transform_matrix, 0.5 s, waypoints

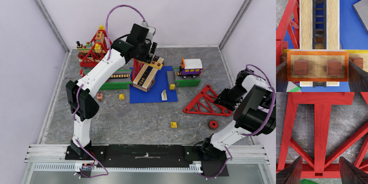R 282 -428 46, 0 1 -100, -70 71 1, 43. L 446 -9 240, 66 -36 -66, -47 -88 1, 63. Camera -110 4 850, 49 3 -87, 1 -100 -3
right matrix: -0.712 -0.702 -0.004 0.282 -0.702 0.712 0.010 -0.428 -0.004 0.010 -1.000 0.046; gripper: 0.043
left matrix: 0.584 -0.473 0.660 0.446 -0.304 -0.881 -0.362 -0.009 0.753 0.011 -0.658 0.240; gripper: 0.063

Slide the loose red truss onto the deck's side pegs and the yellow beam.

right matrix: -0.715 -0.699 0.002 0.280 -0.699 0.715 0.003 -0.427 -0.004 0.001 -1.000 0.022; gripper: 0.042
left matrix: 0.583 -0.474 0.661 0.447 -0.303 -0.881 -0.364 -0.009 0.754 0.011 -0.657 0.240; gripper: 0.050
